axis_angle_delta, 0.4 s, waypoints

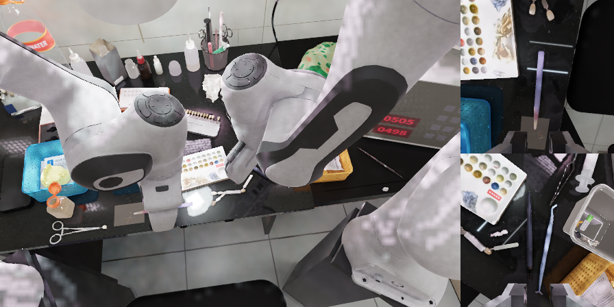R 219 -179 110, 2 -20 -98, 68 -72 16, 19. L 159 67 105, -3 23 -97, -99 -11 0, 17. Camera -110 -60 728, 48 -6 -88, -14 -99 -1

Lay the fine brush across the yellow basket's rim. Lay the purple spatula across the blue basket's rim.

right position: -0.2 -0.3 -9.6; rotation: -0.96 -0.09 -0.28 2.0; gripper: 2.0
left position: 0.0 -0.7 -9.5; rotation: 0.52 -0.01 -0.85 4.5; gripper: 1.8
